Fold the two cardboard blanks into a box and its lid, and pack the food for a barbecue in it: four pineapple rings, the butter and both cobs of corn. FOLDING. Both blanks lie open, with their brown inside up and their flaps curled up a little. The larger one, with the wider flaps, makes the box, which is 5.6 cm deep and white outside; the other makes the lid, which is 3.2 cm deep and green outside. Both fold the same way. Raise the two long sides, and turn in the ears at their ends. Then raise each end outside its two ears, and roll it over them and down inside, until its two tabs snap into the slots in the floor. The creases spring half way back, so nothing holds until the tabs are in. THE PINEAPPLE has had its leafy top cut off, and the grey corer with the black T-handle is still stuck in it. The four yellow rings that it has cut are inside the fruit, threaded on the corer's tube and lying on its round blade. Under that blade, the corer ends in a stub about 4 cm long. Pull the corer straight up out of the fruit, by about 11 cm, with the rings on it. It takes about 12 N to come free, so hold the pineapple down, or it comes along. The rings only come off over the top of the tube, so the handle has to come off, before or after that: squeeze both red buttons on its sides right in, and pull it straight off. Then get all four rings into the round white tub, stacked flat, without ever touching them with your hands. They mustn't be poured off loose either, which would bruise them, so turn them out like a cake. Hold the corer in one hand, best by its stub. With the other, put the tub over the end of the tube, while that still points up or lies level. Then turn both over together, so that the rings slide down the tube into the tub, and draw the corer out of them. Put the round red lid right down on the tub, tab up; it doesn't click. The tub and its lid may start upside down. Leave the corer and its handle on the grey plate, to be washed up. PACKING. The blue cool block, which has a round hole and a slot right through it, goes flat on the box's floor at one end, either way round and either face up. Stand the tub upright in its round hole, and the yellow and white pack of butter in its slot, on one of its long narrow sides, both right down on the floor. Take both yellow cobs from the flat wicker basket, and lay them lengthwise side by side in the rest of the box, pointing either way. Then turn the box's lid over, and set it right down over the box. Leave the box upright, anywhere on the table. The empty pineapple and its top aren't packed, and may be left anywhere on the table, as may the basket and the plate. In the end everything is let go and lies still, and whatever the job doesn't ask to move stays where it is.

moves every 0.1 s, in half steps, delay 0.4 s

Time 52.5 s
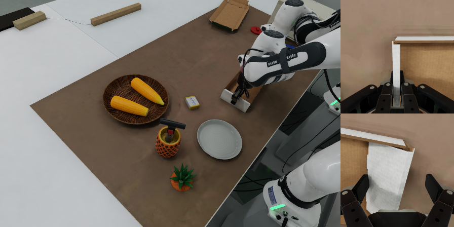C552 R642685483500600498547502588087e741553470 L597686418497600497561504579010e636549333

R521490505503506500500 L494532511494504503491
R521490505503506500500 L494532511494504503491
R521492505 L494532511494504503491
R517494504 L494532511494502503491
R510496502 L494532511494502503491
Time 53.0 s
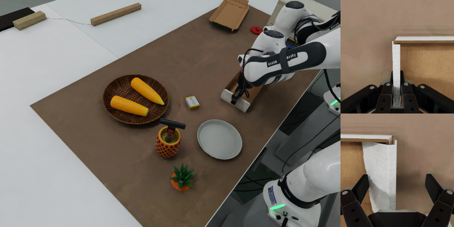C552 R644687484500600499558501581087e741553470 L597686418497600497561504579010e636549333

R504500502 L493532510494502503491
L493532510494502503491
R499504501 L493532510494502503491
R499504501 L493532510494502503491
R499504501 L493532510494502503491
